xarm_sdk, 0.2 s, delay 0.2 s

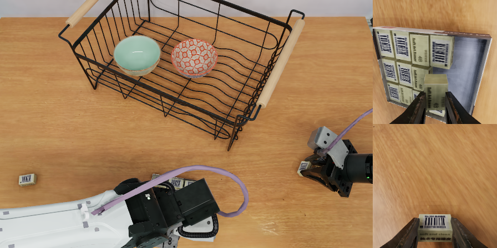R 277 -279 34, 31 61 -72, 87 -49 -3, 31. L 174 27 46, 34 -7 -94, -93 13 -34, 19. Camera 0 -9 721, 49 0 -87, 0 -100 0
right.set_servo_cartesian([276.8, -279.4, 34.2, -177.3, -43.6, 59.0])
right.set_gripper_position(285)
left.set_servo_cartesian([174.1, 26.9, 46.5, -159.8, -1.2, -98.3])
left.set_gripper_position(176)

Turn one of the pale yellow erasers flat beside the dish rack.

right.set_servo_cartesian([276.7, -270.5, 28.2, -178.5, -47.2, 61.3])
right.set_gripper_position(219)
left.set_servo_cartesian([174.1, 26.9, 46.4, -159.9, -1.2, -98.2])
left.set_gripper_position(108)
